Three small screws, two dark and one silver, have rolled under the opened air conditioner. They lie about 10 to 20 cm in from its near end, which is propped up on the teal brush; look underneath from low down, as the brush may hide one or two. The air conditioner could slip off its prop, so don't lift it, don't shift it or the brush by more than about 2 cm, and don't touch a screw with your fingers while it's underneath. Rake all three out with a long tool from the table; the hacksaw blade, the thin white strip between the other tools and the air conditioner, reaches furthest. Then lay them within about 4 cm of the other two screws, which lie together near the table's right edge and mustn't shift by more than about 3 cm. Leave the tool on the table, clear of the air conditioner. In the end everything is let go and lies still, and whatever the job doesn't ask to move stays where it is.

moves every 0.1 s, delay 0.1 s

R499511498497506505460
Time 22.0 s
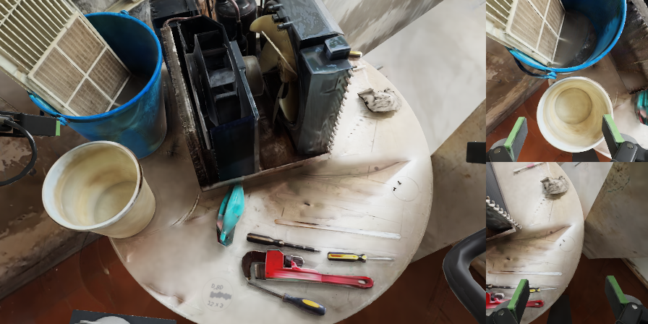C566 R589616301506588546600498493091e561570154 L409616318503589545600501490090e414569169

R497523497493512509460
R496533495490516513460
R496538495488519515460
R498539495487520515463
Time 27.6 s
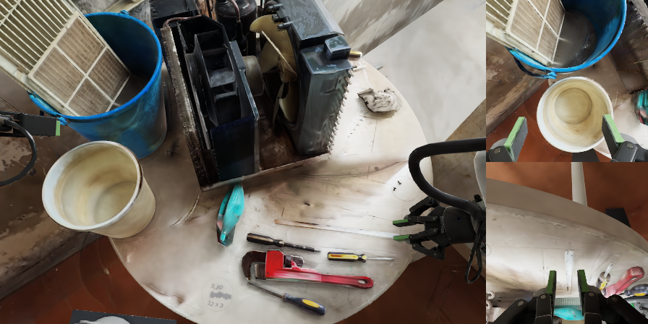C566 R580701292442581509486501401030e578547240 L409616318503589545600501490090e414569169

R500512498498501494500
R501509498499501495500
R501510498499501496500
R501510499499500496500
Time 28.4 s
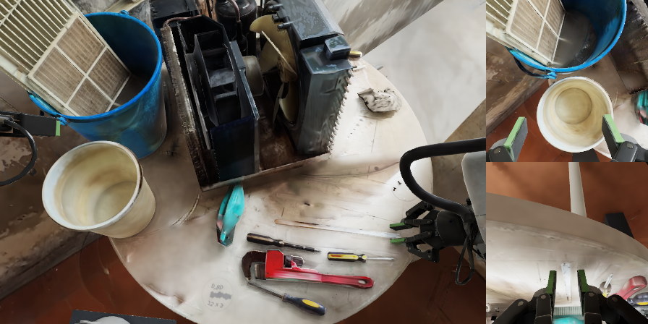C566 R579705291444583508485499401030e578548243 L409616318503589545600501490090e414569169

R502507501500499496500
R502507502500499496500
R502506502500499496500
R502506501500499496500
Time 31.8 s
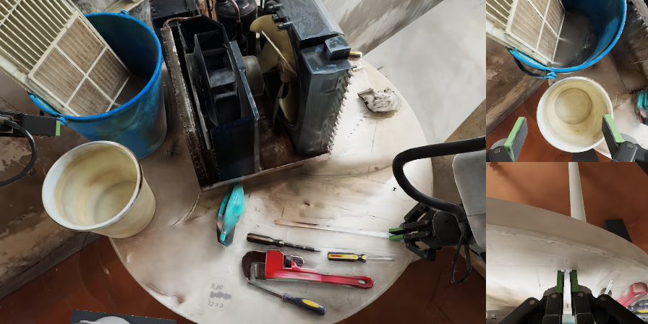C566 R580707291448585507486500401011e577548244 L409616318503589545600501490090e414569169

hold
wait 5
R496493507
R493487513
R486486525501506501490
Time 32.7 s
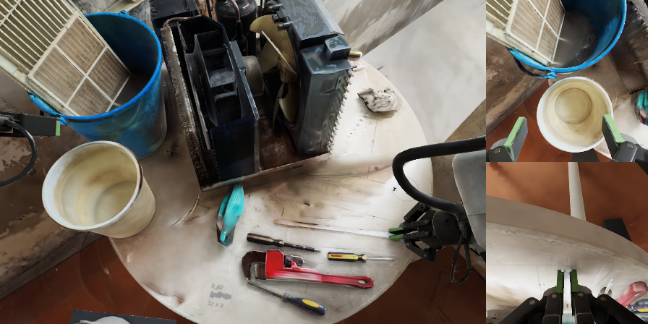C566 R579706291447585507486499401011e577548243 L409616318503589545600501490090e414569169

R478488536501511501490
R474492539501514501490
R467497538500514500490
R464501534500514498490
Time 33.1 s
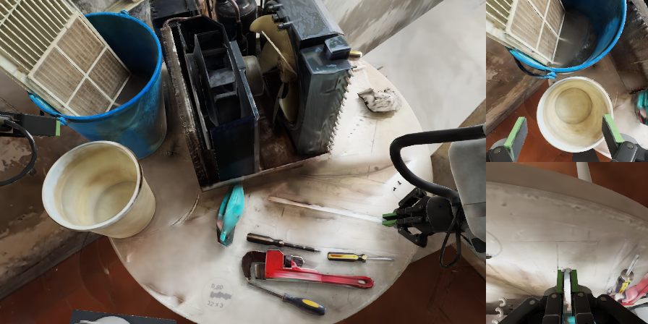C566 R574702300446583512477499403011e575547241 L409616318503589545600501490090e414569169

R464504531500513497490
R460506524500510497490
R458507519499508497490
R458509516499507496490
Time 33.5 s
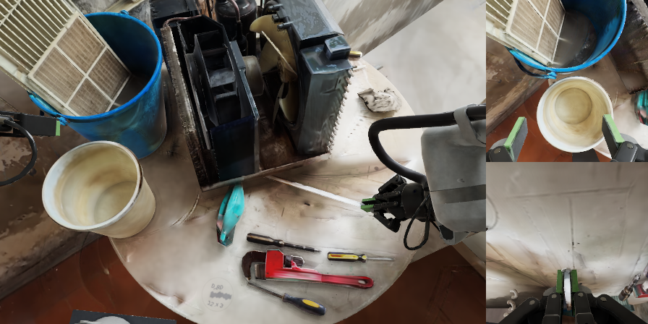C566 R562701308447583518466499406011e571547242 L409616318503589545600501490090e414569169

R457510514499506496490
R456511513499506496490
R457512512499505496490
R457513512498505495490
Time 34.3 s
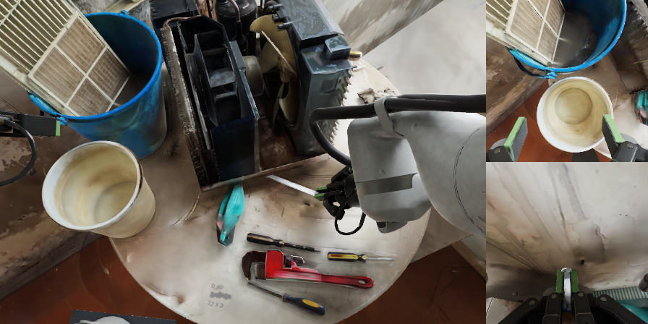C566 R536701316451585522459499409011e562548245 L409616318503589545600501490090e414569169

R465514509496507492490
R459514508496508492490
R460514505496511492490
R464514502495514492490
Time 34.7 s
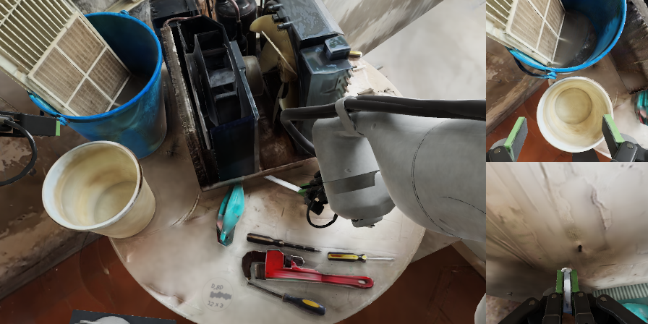C566 R526701318456587522454499411011e557549247 L409616318503589545600501490090e414569169

R471514499495517493490
R475514497495518493490
R477514496496519493490
R478514495496519493490
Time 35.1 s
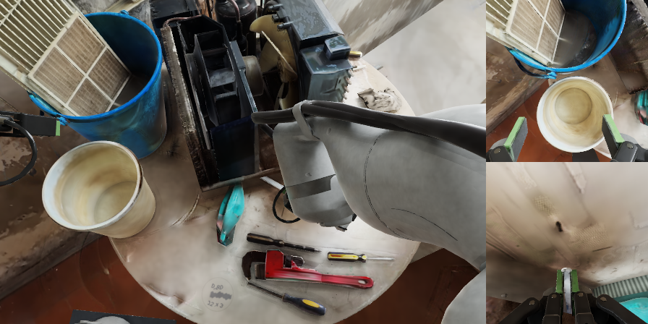C566 R517701319464590525441498419011e552551249 L409616318503589545600501490090e414569169

R479514494496518494490
R481514493495516494490
R485514493496514494490
R491514493496510495490
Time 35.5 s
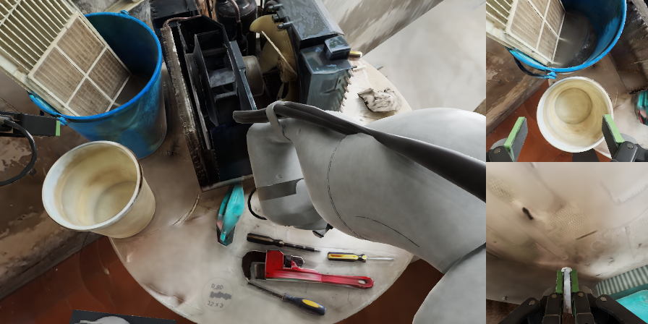C566 R510702319470591528429498430011e548553250 L409616318503589545600501490090e414569169

R493514493497509495490
R494513493497509495490
R492512492497509495490
R491512492496509495490
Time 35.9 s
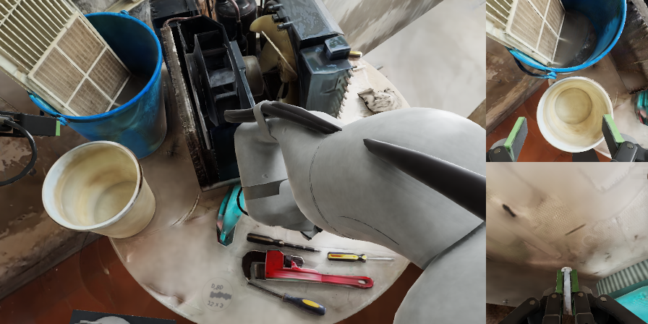C566 R508702320474592529423498436011e545554252 L409616318503589545600501490090e414569169

R492512491496508495490
R494512491497506495490
R498512492497504496490
R501512492497503496490
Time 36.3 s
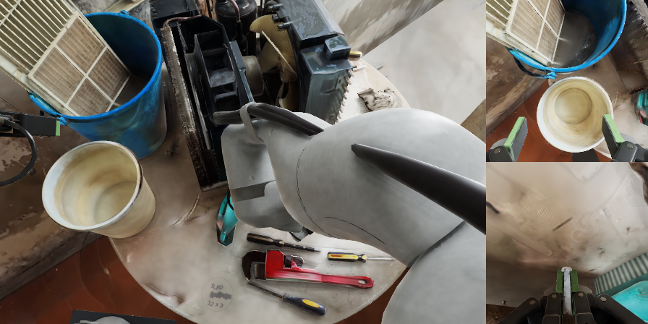C566 R505702319476593529420499440011e544556253 L409616318503589545600501490090e414569169

R502512491498502496490
R502511491498502497490e493506506
R502511491498502497490
R501510493498501497490
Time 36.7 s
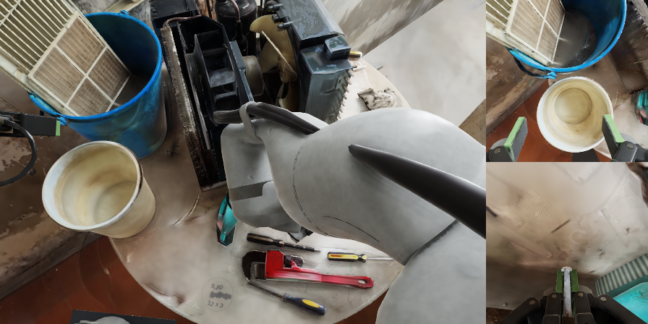C566 R505703319477593529419498442011e543556254 L409616318503589545600501490090e414569169

R501508496499500497490
R500505497
R500502498
hold
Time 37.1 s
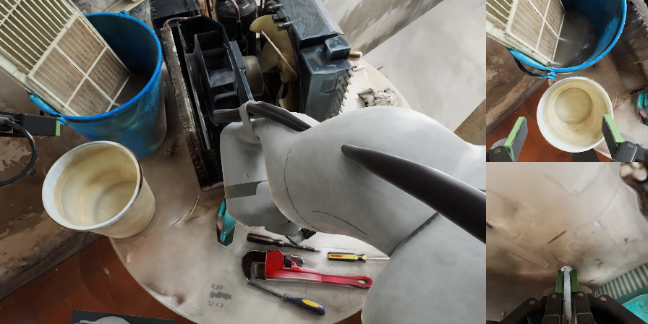C566 R505706317480594528418500443011e542558255 L409616318503589545600501490090e414569169

R500498501
R501497501
R500497501
R499497501
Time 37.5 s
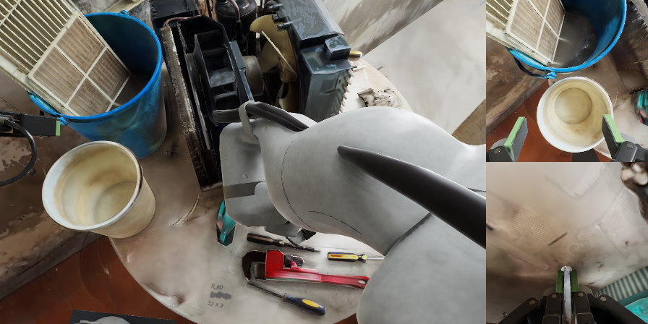C566 R505706317481594528418500442011e541558255 L409616318503589545600501490090e414569169

R499497501
R499497500
R499497500
R499497500
R499497500
R499498500
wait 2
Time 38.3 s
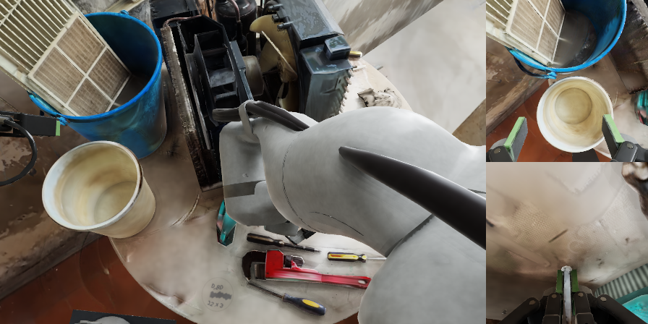C566 R505705318481594528418501442011e541558255 L409616318503589545600501490090e414569169

hold
R500501498
R500501498
R504501497499505500490
R508501496498510500490
R512501496498514500490
R514500497499516499490
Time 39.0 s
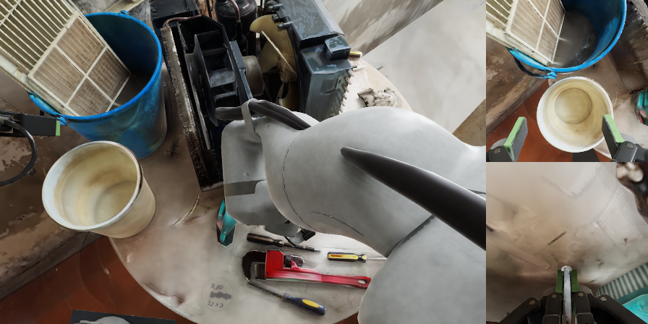C566 R506705317481594528415499447011e541558255 L409616318503589545600501490090e414569169

R515499497499517499490
R514499496499517499490
R514499495499517499490
R516499496499518498490
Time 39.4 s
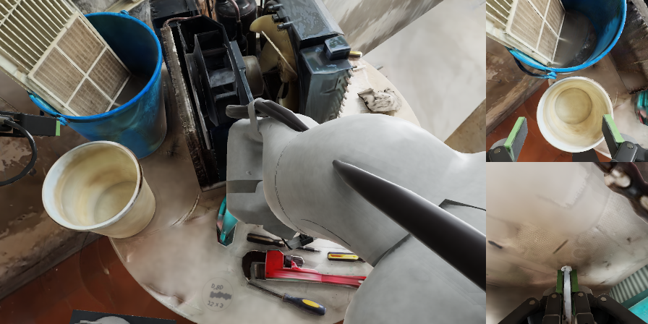C566 R510706316485594530408498461011e538558253 L409616318503589545600501490090e414569169

R517499496499518498490
R517499495498518497490
R517499496498517497490
R518500496498518497490
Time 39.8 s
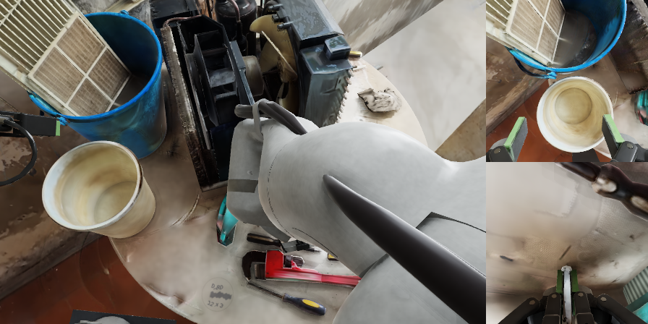C566 R513706315490595530403497477011e536558251 L409616318503589545600501490090e414569169

R518500498499518497490
R517500498499518497490
R516501497498517497490
R517501497498517497490
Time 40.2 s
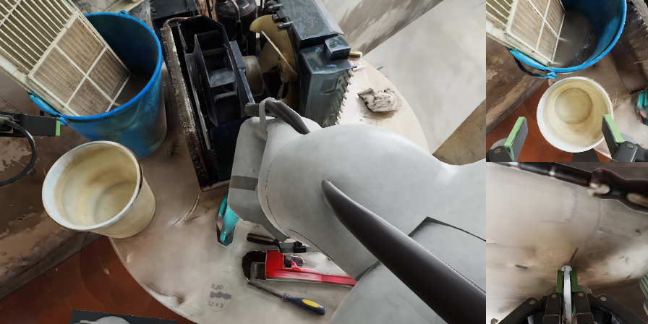C566 R517706314495595530400496494011e536558251 L409616318503589545600501490090e414569169

R518501498498517496490
R519501500498518496490
R518501499498517496490
R518501499498517496490
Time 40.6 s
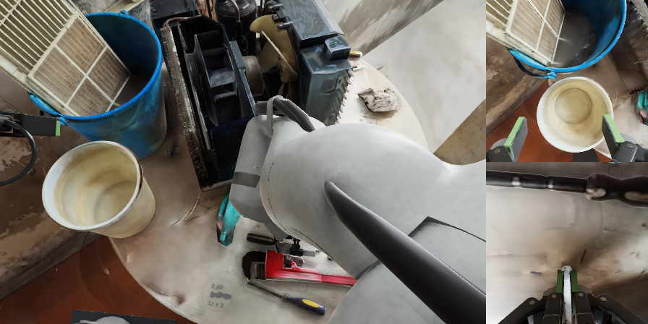C566 R521705312499596529401496510011e536558251 L409616318503589545600501490090e414569169

R519501499498515496490
R520501499498514496490
R522500498498512496490
R525500497498511497490
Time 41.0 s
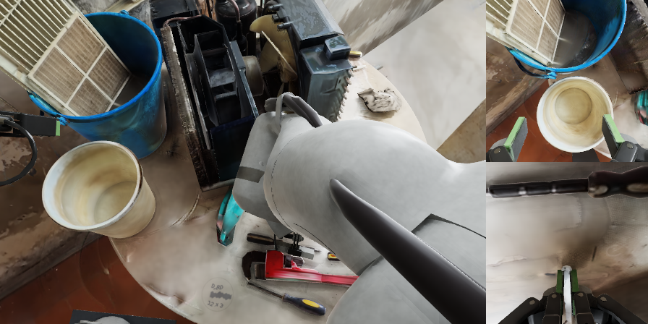C566 R526705311504596527403497523011e536558251 L409616318503589545600501490090e414569169

R528499495498509497490
R531499493498508497490
R533497491498508498490
R533496490498507499490
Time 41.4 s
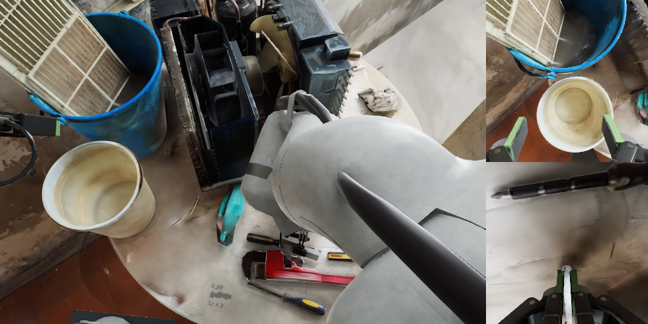C566 R532705310507596526405499531011e537557252 L409616318503589545600501490090e414569169

R532494490498507499490
R532494490499506500490
R531494490499505500490
R529495491499505500490
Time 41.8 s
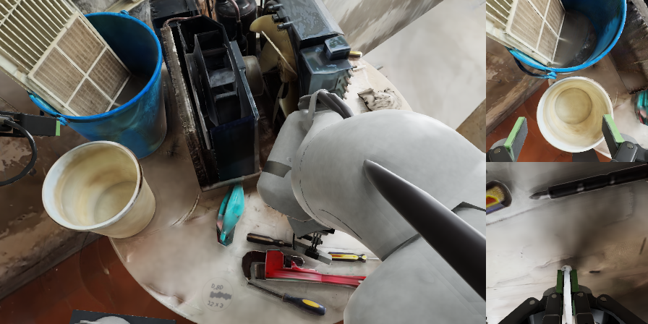C566 R540705307509597523407500537011e540556251 L409616318503589545600501490090e414569169

R521496494500503501490
R519497496500502501490
R517498496500502501490
R516498497
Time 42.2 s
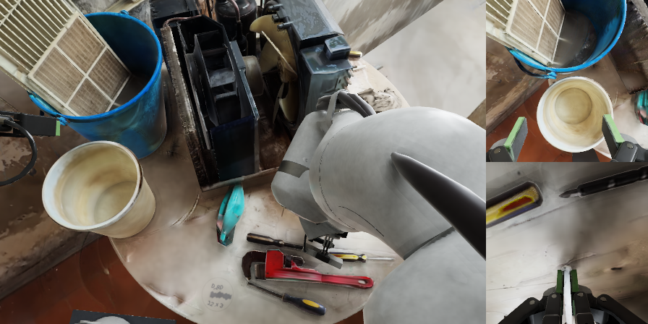C566 R546705304511597522409501541011e543555251 L409616318503589545600501490090e414569169

R515499498
R514499499500501501490
R513499500
R513499500
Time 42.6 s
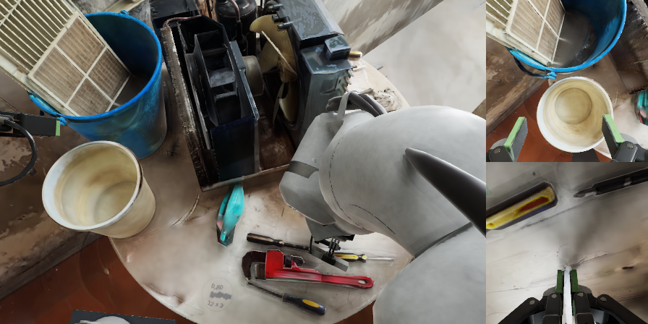C566 R550705303511597521410501543011e545554251 L409616318503589545600501490090e414569169

R512499499500500501490
R511499499
R509499500
R506499500
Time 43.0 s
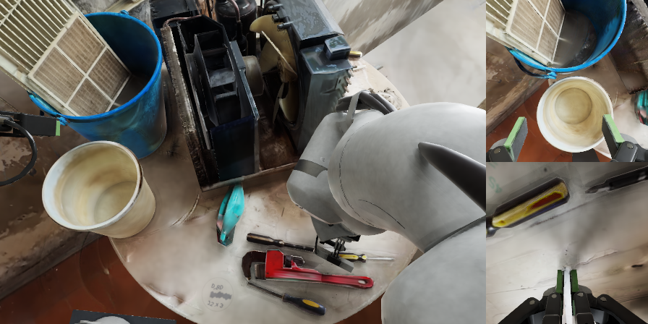C566 R552705302510597520410500544011e546554251 L409616318503589545600501490090e414569169

R504499501
R503499501
R503499502
R503499502
R503498502
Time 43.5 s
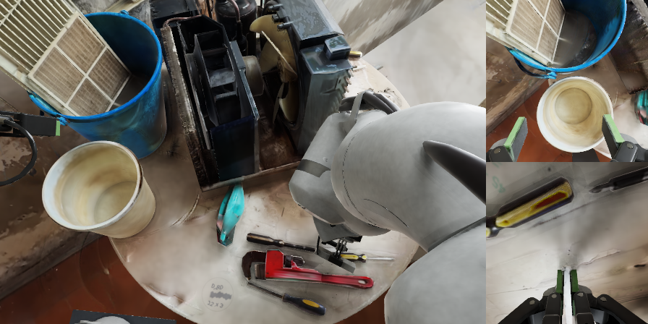C566 R553705302510597520410500544011e547553251 L409616318503589545600501490090e414569169

R503498501
R501499501
hold
hold
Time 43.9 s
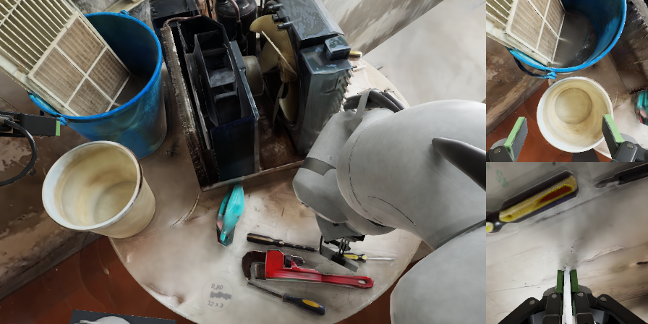C566 R554705303510597521410500544011e547553251 L409616318503589545600501490090e414569169

hold
hold
hold
hold
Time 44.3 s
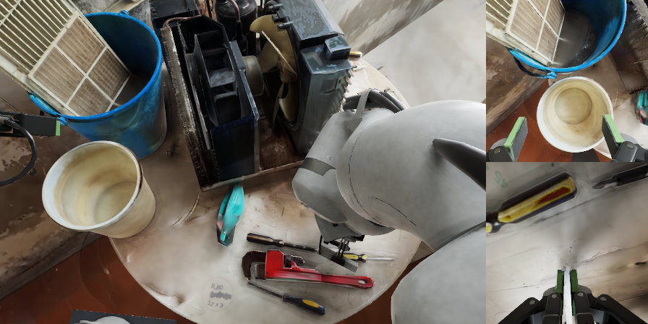C566 R554705303510597521410500543011e548553250 L409616318503589545600501490090e414569169

hold
R500500499500493500490
R500499498500485500490
R500498498501478500490
R501496498502474500490
R501495497502473500490
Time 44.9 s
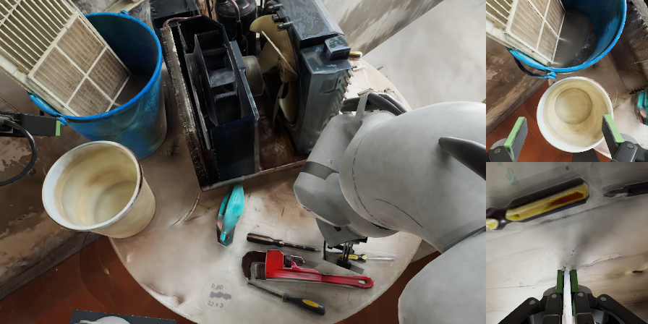C566 R553705302507597522405500530011e549552250 L409616318503589545600501490090e414569169

R500495496502472500490
R499495496502472500490
R500495497503472501490
R500495497503472501490
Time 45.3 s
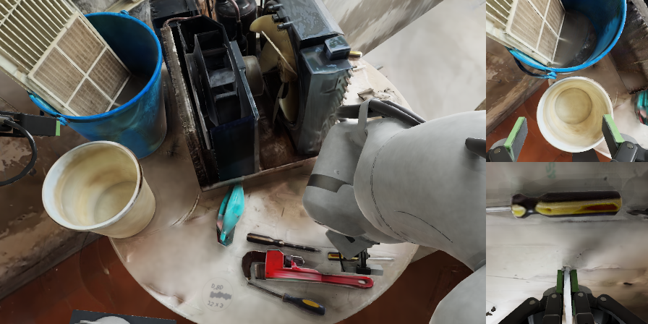C566 R553705301501597524400500503011e552550247 L409616318503589545600501490090e414569169

R500495496503472501490
R500495496502472500490
R500495495502472500490
R501495496502472501490
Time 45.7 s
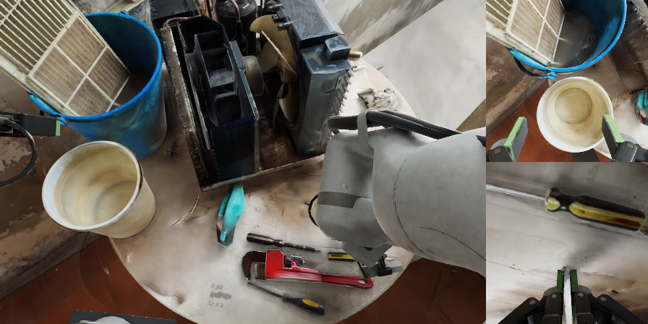C566 R553704301493597525403500475011e555548243 L409616318503589545600501490090e414569169

R502496496501473501490
R506497497501473501490
R508497497501474501490
R511498498500474500490
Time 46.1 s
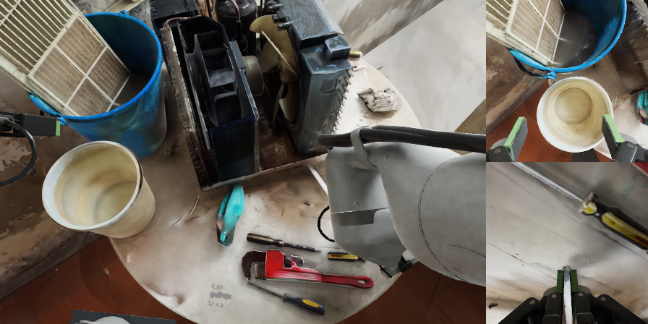C566 R554704300486596523414500449011e558547239 L409616318503589545600501490090e414569169

R514498499500473500490
R517499500500473500490
R519500501500473500490
R522500502500473500490
